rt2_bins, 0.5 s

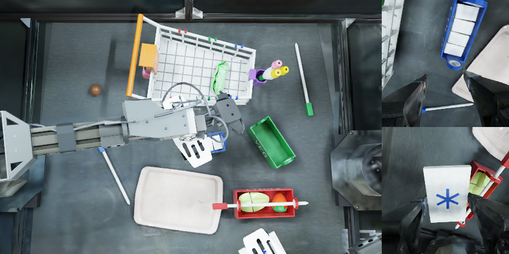R -178 -160 151, 0 0 -100, 89 46 0, 52. L 77 9 117, 0 0 -100, -90 -43 0, 48. Camera 0 1 862, 14 -1 -99, 0 -100 1

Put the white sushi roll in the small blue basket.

0 128 128 128 128 128 128 94 137 174 134 128 127 199 55
